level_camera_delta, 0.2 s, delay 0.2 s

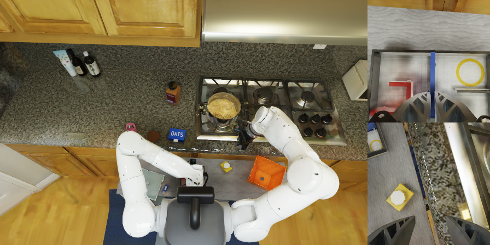R 276 1038 495, -25 97 8, 31 0 95, 30. L 37 1217 379, 0 94 34, 100 0 0, 4. Camera 1172, -1 86 51, 100 1 0

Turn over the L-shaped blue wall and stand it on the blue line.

R500500500500500500501 L500505499500500500496
